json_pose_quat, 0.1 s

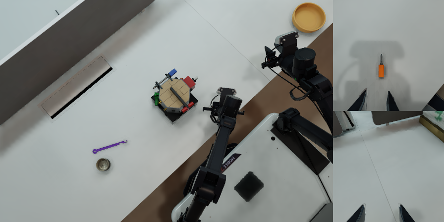R 271 -391 268, 81 -32 -49, -38 -92 -3, 39. L 250 -151 53, 32 -39 -86, -78 -63 0, 23. Camera 204 200 1200, 17 -13 -98, -69 -73 -2
{"right": {"position": [0.271, -0.391, 0.268], "rotation": [0.084, 0.845, -0.176, 0.498], "gripper": 0.039}, "left": {"position": [0.250, -0.151, 0.053], "rotation": [0.111, 0.871, -0.417, 0.236], "gripper": 0.023}}

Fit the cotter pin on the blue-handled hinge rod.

{"right": {"position": [0.267, -0.402, 0.264], "rotation": [0.112, 0.845, -0.190, 0.487], "gripper": 0.040}, "left": {"position": [0.252, -0.154, 0.046], "rotation": [0.111, 0.871, -0.416, 0.236]}}
